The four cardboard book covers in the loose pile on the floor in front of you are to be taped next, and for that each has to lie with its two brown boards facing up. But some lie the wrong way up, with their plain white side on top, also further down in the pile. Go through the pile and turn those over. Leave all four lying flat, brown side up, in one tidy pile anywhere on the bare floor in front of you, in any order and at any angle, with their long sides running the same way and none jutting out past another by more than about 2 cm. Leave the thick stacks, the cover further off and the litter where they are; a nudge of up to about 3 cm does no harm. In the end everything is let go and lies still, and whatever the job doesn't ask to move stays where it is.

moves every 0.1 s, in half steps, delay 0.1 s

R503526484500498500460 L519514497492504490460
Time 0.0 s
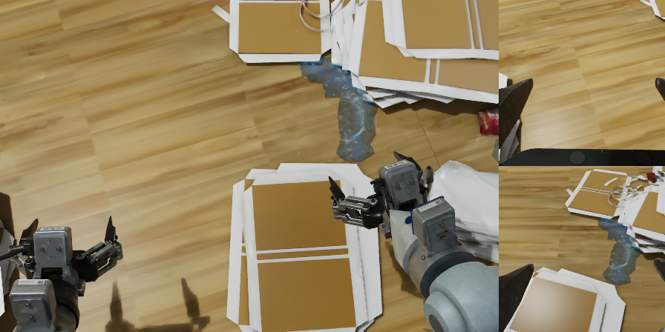C571 R535745331472558576593499535101e598689193 L433746313496558582600503503102e438693162

R506550466500498500460 L539526495483510479460
R508556463496498499460 L531520499489508484460e462502518
R506554465496496499460 L525520498488506486467e456502521
R508556467500496500460 L542532493481510480479
R508556467498498498460 L533522498487508483490
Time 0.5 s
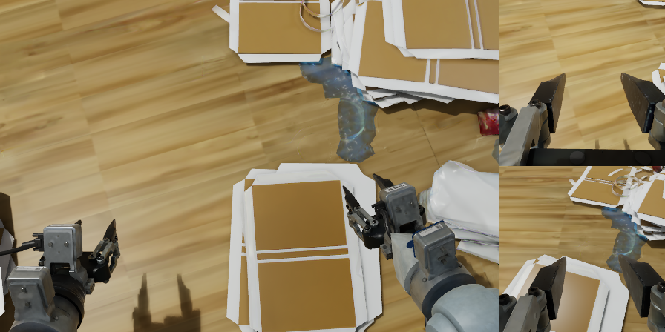C571 R536756324469557576593500538032e599687190 L442753311513568572599485496042e431693166

R508558467496498497467 L531522499487508483500
R505560468498496500481 L541532495481510479500e421490537
R507556469498498500495 L531522499487508483500e415484534
R509558471498498500500 L527528495486510487500
R505564470 L544532493483510479500
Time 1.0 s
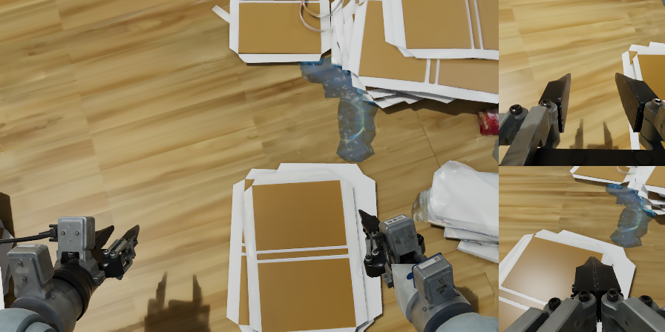C571 R537769318468558575592500540000e599686188 L452758310530573562594468493040e418692175

R504556474496498499500 L529528497486508485500
R504556478498496500500 L529530495486510485500e441482549
R503560482 L540532493481512480500e435478560
R505560481 L525528496486508487500
R503560484496496499500 L529528497486508485500
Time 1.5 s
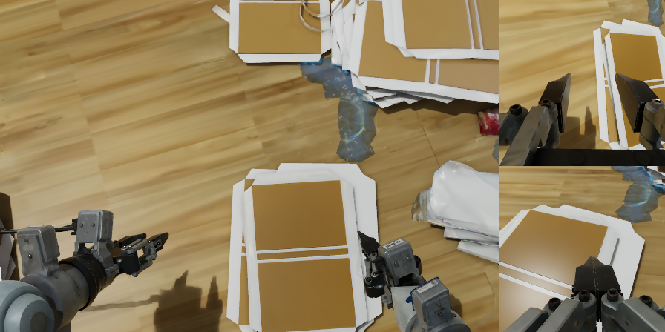C571 R538784312466559574591500542000e597688190 L460764309546574549587452491040e404688187

R501566492 L542534491481510479500e461484562
R503558492 L525530496486508485500e462482556
R499532492 L527532495485508483500
R500508500 L544538491478512476500
L546544494476512474500e477486599
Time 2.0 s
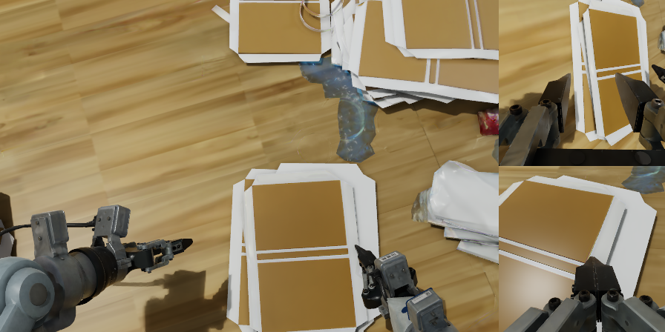C571 R539793311465559573590500543000e595691192 L472771307565569533574433492040e398686202

L539548495478512476500
L534550494479512480500
L531540495481510482500e507490590
L519534497484508487500e509490579
L504524499493504495500
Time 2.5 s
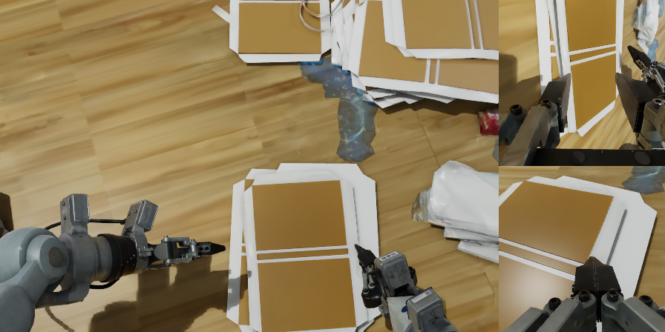C571 R539793311465559573590500543000e595691193 L482779306580558515559419498040e398684223

L506520499493504495500
L513518498491504492500e512494547
L512518500493504493500e512492549
L504518499495504495500
Re509498506 L506516499495502495500
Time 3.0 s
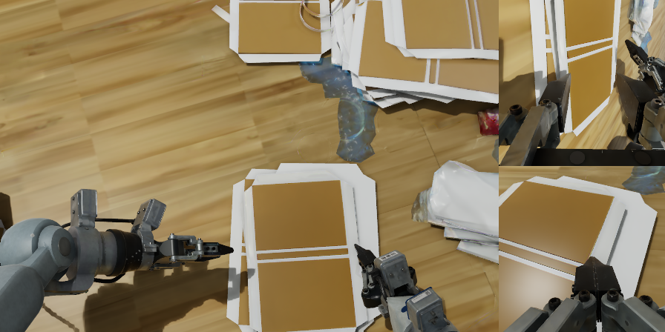C571 R539793311465559573590500543000e595691193 L485783306584553510553415501040e401683234

Re509498506 L508514499495502495500
L507514497495504495500e515490543
L504512501494504497500e511486544
L496512499
L498504500
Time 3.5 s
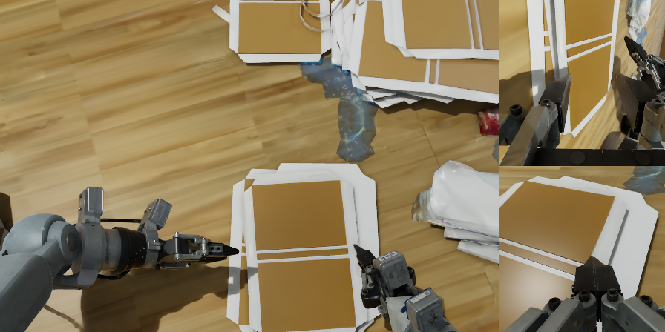C571 R538793311465559573590500543000e596691193 L487785306586550506550413503040e404683241

hold
hold
hold
R500514498
R501526496
R501532494
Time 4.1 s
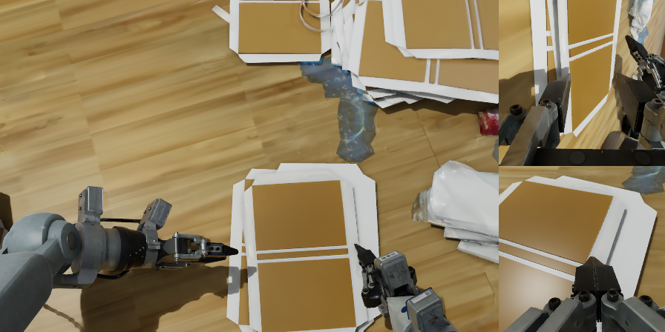C571 R539795311465559573590500543000e595691194 L487785306586550506550414503040e404683242

R499520496
R498512498
R496510497
R496514497
R496514497
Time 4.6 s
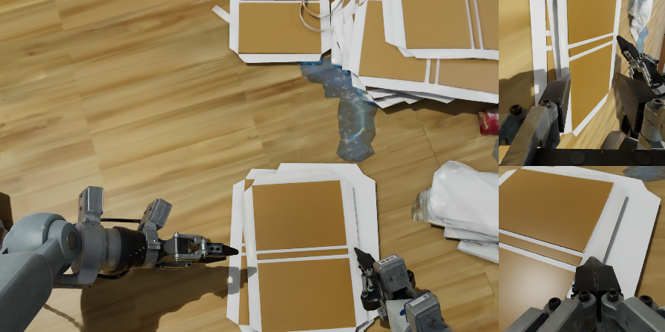C571 R539799311465559573590500543000e594692196 L487785306586550506550413503040e404683242

R496514497
R496516497
R497518495
R497518493
R498518489e505502509
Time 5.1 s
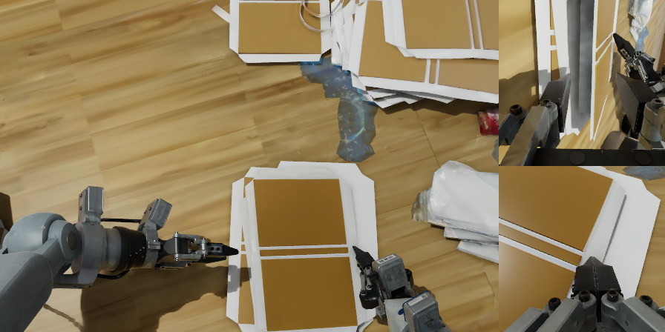C571 R539800312465558574590500543000e593694197 L487785306586550506550413503040e404683242

R498516487e507500507
R500516486
R500516486
R500516486
R500516486
R500516486
R500516486
R501514484 L527508507
R501514484 L556514514500504500500
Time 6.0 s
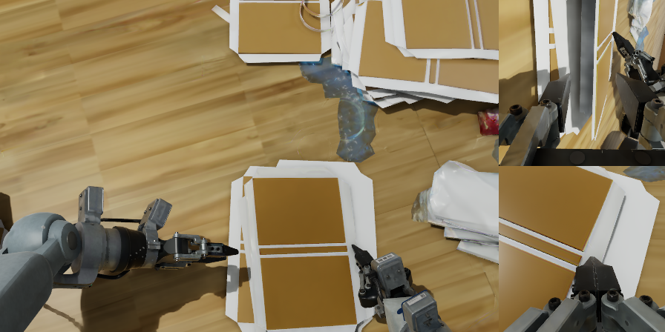C571 R539800312465557574590500543000e593694198 L488786306586551506551414504040e406683242

R500514486 L553508511
R500514486 L534508506
R501514484 L526514502e513496520
R501514484 L536510502e516496525
R500514486 L527514499
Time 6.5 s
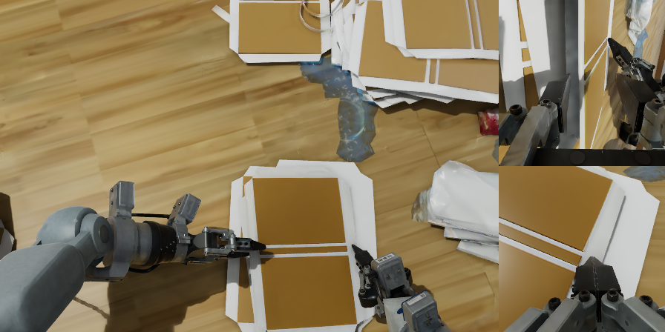C571 R539800312465557574590500543000e594694198 L501788308587549504549413503040e412685247

R500514486 L514516502
R501514484 L514512502
R501498484 L514488498500500500493
R500484486 L513462498500500500493e465474504
R512458488 L516452503500500498482e462468510
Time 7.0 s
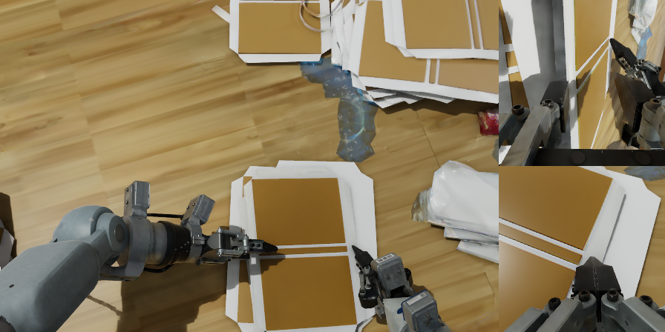C571 R539800311465559573590500543000e595692197 L503787308586550505550414504035e413684249

R522436500 L518462499502502498485
R530426503 L519470497502502498490
R516452503 L509482497
R524460502 L508486503500500500479e493480519
R541456499 L506492503500498500479e494478523
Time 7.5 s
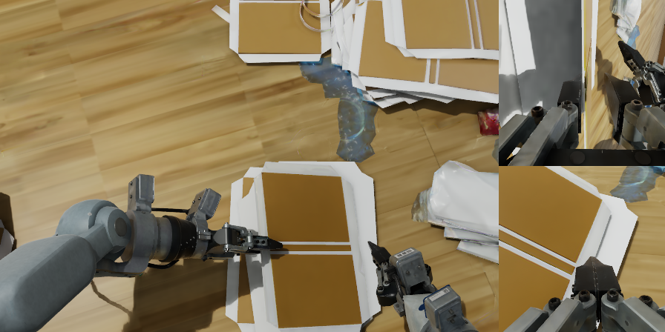C571 R544787311465559573590501543000e603685192 L507780308587550505550413503011e408680250

R556446504 L502496498502502500489
R530466501 L501500496
R532474502
R543472497 Le499486516
R538478501 Le501482520
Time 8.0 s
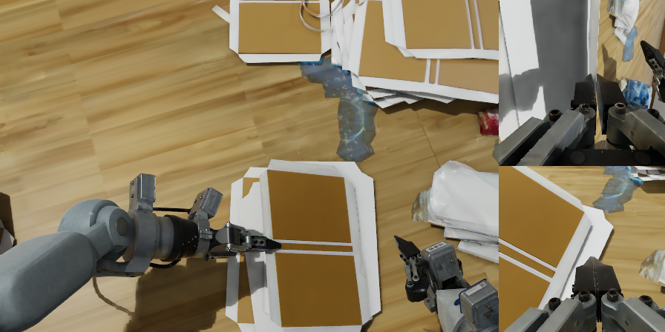C571 R556778311465559573590500543000e610679190 L507780308587549505549413503004e406677252

R510490500 L496480501
R498498498 L494464501
L495464503
L502470500
L502472498e485468518
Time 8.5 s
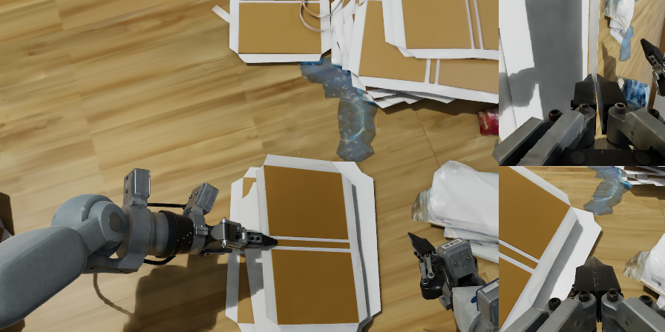C571 R557776312465559573590500543000e612677190 L506774308586550504550414502004e403672254

L500472502e484464522
L498480498
L497486495
L496486497
L498484500
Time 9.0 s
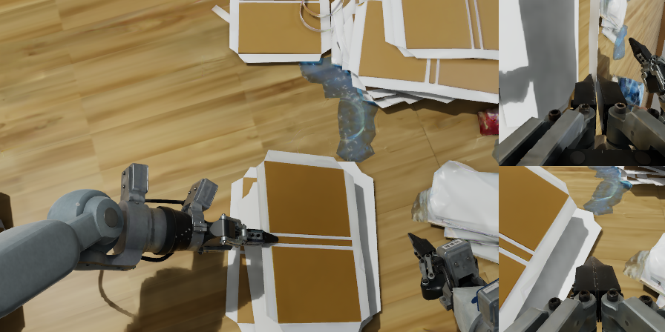C571 R557776311465559573590500543000e612677190 L505769308586550504550413502004e400667256

L498484500e493470519
L500488500e496470524
L498498498
L501502496
hold
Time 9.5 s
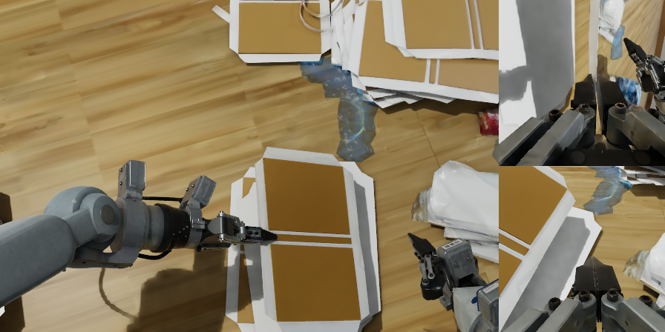C571 R557776311465559573590500543000e612677190 L505767308586550504550413502004e399664258

hold
hold
hold
hold
hold
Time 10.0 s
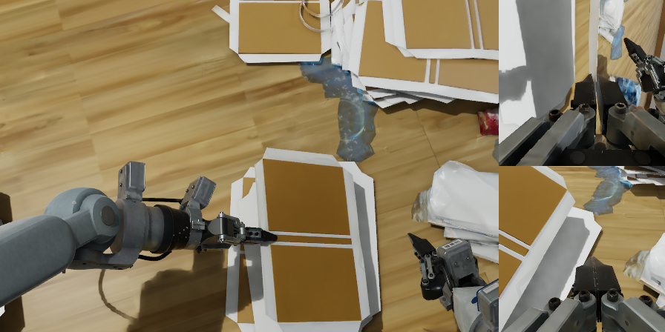C571 R557776311465559573590500543000e612677190 L505767308587550504550413502004e398664257

L477498518500488500496
L453498539500476500496
L444502541500476502496
L451502538500478502496
L450498544500476500496
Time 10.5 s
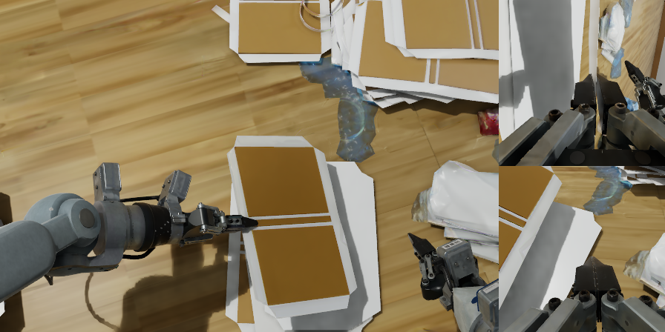C571 R557776311465559573590500543000e612677190 L496767317585550518549413510004e395663254

L444502543500476500496
L442506543500476500496
L439506546500474500496
L437508546500474502496
L439508546500476502496
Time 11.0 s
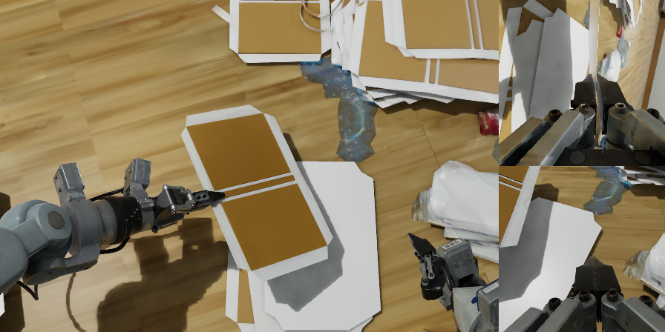C571 R557776311465559573590500543000e612677190 L482767328579550537545413521004e391663249

L441510547500476500496
L439512546500476500496
L438514544500474502496
L435514546500472502496
L442512541500476500496
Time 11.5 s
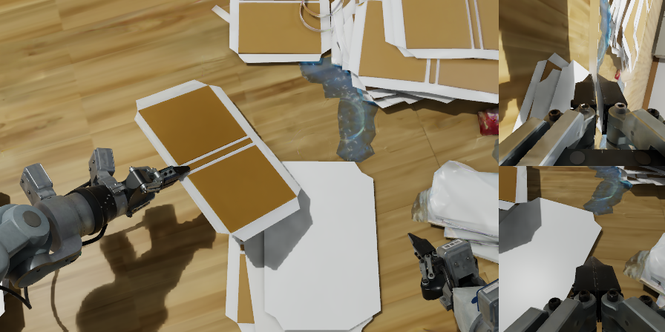C571 R557776311465559573590500543000e612677190 L468769340569550553539413530004e390665246

L442516541500476502496
L439518546500472502496e506524479
L453516537500476500496e508526479
L451518536500474500496
L444520541500470500496
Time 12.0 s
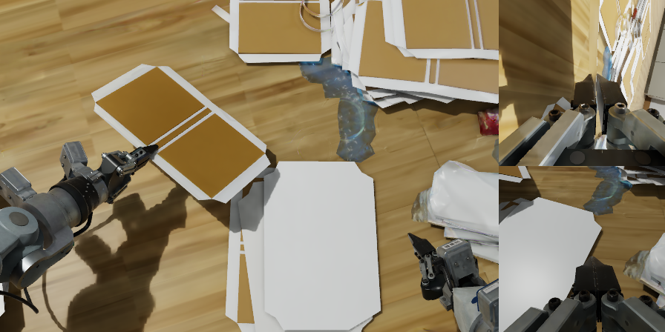C571 R557776311465559573590500543000e612677190 L455773350555550567532413538004e392669242

L458516531500478500496
L456520529498476500496
L446524539498468500496e522538479
L465528524500478502496e526540478
L485528505500492500496
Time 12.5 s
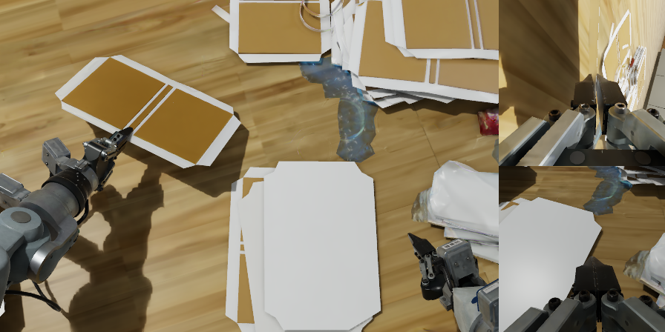C571 R557776311465559573590500543000e612677190 L445778359538550578522413545004e395675241

L492524497
L490518500
L494514499500500500514
L496514497500500500510e510516490
L490530488500500502519e517524487
